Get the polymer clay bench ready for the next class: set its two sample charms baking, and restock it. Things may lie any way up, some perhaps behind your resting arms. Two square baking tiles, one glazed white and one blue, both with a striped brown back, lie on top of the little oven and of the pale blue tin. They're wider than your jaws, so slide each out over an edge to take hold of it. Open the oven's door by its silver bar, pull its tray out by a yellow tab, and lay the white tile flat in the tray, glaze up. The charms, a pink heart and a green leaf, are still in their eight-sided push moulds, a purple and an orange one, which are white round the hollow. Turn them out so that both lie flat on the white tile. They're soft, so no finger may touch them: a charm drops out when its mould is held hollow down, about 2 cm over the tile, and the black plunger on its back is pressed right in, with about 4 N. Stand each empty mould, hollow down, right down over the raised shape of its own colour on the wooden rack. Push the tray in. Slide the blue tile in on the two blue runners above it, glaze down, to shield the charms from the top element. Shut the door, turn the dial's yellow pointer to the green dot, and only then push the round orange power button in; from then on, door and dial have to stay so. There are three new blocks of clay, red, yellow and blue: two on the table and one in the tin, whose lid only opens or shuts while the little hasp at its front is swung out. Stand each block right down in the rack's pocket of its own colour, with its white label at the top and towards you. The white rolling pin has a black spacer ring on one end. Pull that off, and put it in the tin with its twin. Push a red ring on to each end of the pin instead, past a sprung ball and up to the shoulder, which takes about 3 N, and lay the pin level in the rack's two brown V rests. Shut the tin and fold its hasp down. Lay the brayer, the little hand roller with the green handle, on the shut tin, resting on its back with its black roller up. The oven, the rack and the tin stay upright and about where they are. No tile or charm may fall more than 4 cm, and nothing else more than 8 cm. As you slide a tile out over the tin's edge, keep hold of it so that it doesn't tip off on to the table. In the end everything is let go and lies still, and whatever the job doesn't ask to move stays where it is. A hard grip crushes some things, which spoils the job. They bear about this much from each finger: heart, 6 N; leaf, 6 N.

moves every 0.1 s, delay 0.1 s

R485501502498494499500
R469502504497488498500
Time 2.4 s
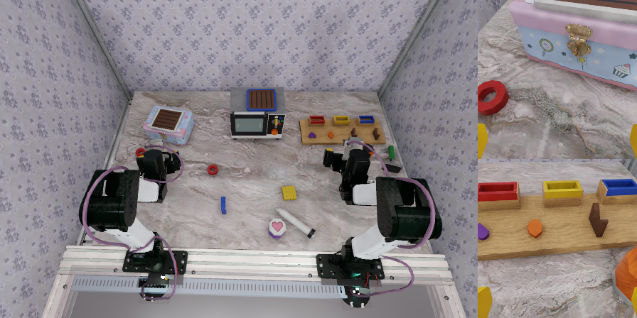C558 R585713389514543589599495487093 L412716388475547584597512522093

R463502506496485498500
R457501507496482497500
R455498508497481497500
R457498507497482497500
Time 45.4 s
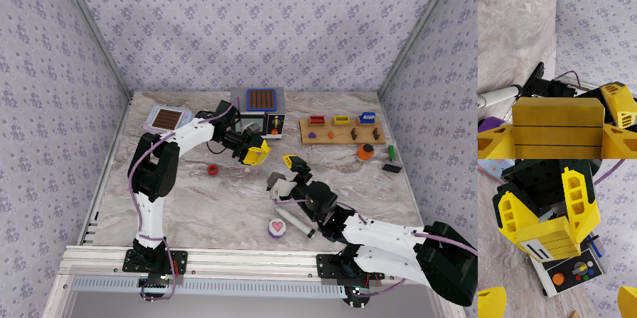C558 R517685359449513585540416536074 L510690368588526461532406509049

R483486506523500484500 L490487496476492509490
R483487505523500484500 L491487497476492509490
R484487505523500484500 L492487498476492509490
R484486505523500484500 L493486500476492509490
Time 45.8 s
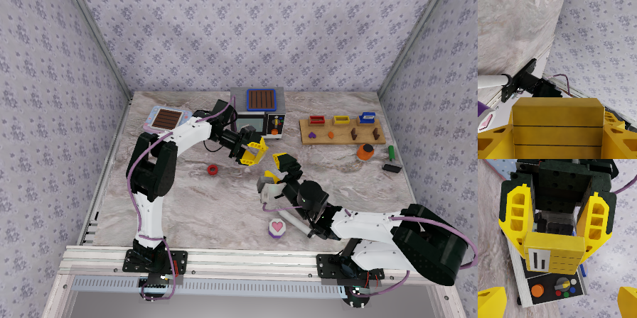C558 R511685361448507585517403519074 L507690369589526462540415535049

R484486505523500483500 L494486501477492509490
R484487505523500483500 L494485503477491509490
R490490503516500489500 L494486504477491509490
R495494501509501495500 L494487505476491510490
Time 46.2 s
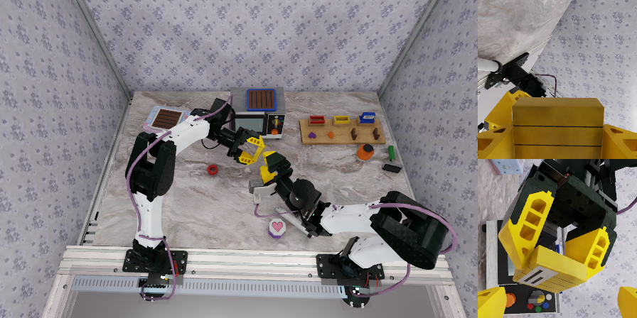C558 R506684363448502585500400503074 L506689370589525463543429556049

R499494499505501499500 L495487505476491510490
R499496498503500501500 L495489505476491510490
R500497499 L495494504475491510490
R500498499 L494495505474490511490
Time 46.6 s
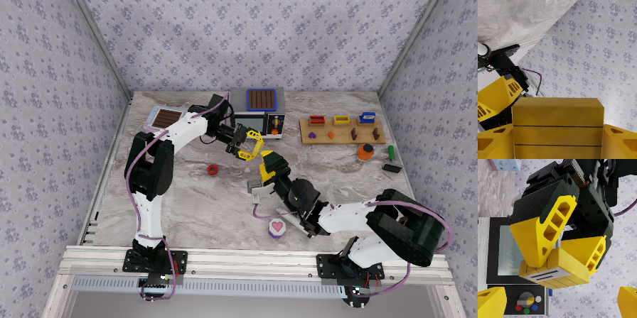C558 R506683363448501585499400500074 L505686372590524464543446572049

R500498499 L494495506474490511490
R500498499 L494496507474490511490
L494497507474490511490
R500502499 L494500506473490511490
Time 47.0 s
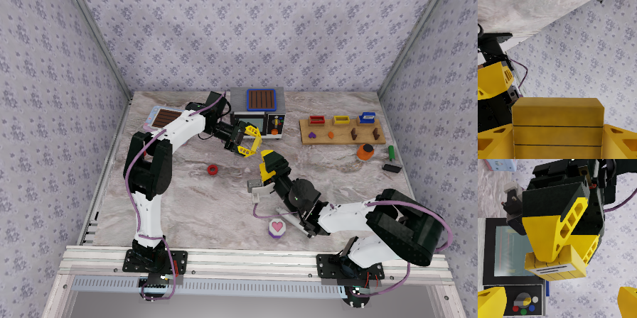C558 R506682363448499585501400499074 L503684374591523467540467585049

R500503499 L494502506473490512490
R500503498 L495503506473490512490
R501503498 L496504505479493510490
R501503499 L497506503485495508490
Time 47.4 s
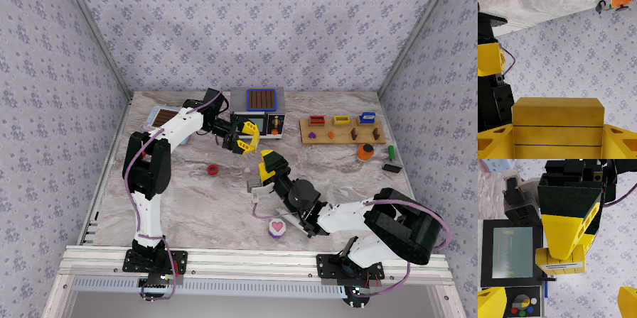C558 R506681363447498585501400498074 L502682375592523468536485592049

R502504500 L498509501490496507490
R502503500 L498509500493497506490
R502503500 L498509500495497505490
R501503500 L498509500496498505490
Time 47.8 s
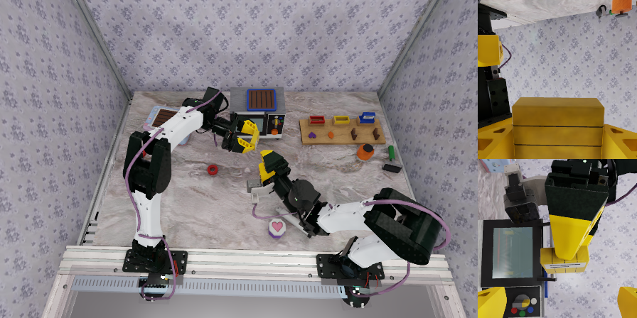C558 R506681363447498585501400498074 L502682375592524469534491594049

R501503500 L498508500497498504490
R501503500 L498507499497499503490
R501502500 L498506499498499502490
L499504498
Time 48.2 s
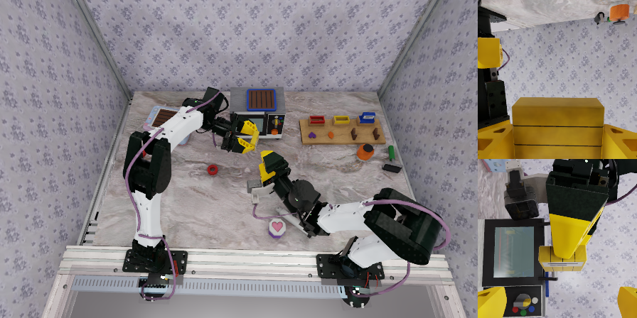C558 R506682362448499585501400499074 L502683376592526469533494594049

L499503498
hold
hold
hold
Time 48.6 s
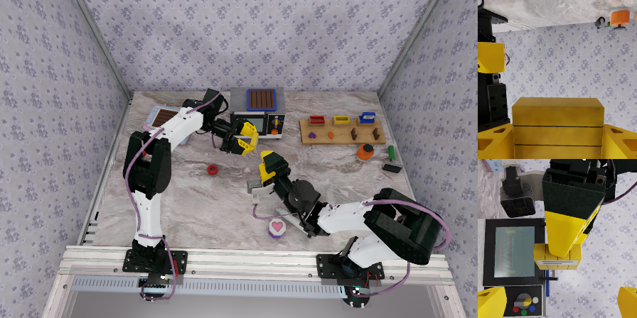C558 R506684363448500585499400500074 L502684375591526469533496594049

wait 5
L500498500
hold
R497504509499502499500 L500498500
R494507518499504498500 L500498500
R489506525499504498500 L500498500
R487496527501504501500
R489489522502503502500 L500498500
R489488518502502503500
